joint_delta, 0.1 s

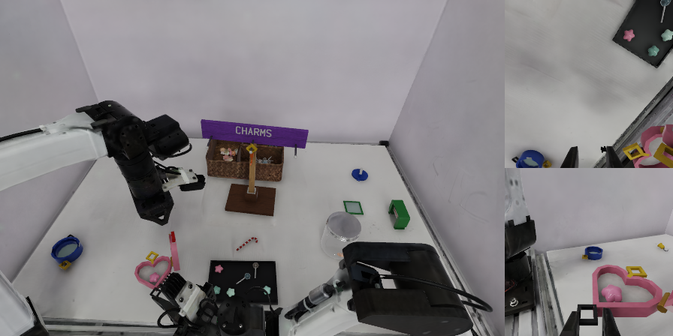R joints 89 126 60 63 24 -1, 78 155 141, 42 91 -4, 91 -42 4, 16. L joints -43 95 90 -80 1 16, 228 184 196, 6 -7 -100, -86 -51 -1, 21. Camera -163 -11 691, 75 0 -67, 2 -100 2

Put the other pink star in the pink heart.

R500500500500500500488 L495575563549504419504
